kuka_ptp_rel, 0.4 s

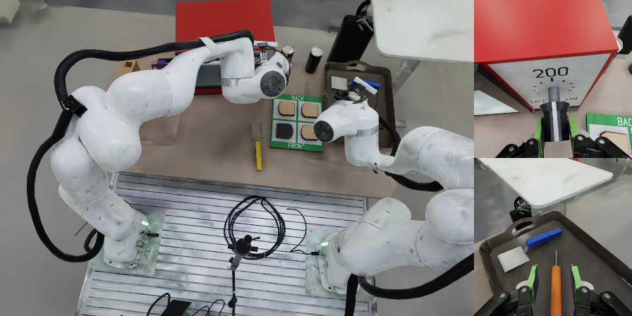R joints 52 -23 -36 -154 -102 124 126, 515 -405 150, 71 -52 -47, -59 -81 0, 44. L joints -31 12 -18 -108 53 131 -89, 539 -27 186, 63 11 -77, 18 -98 1, 31. Camera -209 -9 1170, 39 3 -92, 11 -99 2

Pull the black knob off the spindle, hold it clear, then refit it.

R: GRIP(43.5)
L: PTP_REL {A1 0.45, A2 1.09, A3 0.29, A4 1.30, A5 0.11, A6 0.28, A7 0.77}
L: GRIP(0.5)
